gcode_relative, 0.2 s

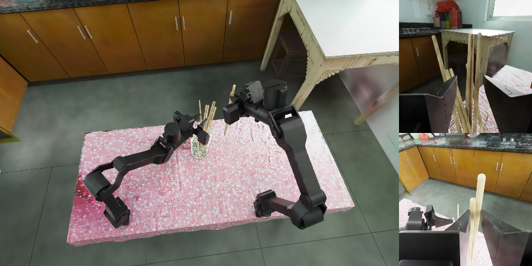R 321 -172 409, 76 49 -42, 51 -86 -7, 10. L 362 -64 221, 70 -71 -10, -71 -70 4, 33. Camera -123 -29 989, 47 -2 -88, -6 -100 -1

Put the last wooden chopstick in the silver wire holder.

T1 G91 G1 X0.0 Y0.0 Z0.0 A0.0 B0.0 C0.0 S0.0
T2 G91 G1 X-5.1 Y4.6 Z1.2 A0.0 B0.0 C0.0 S32.9
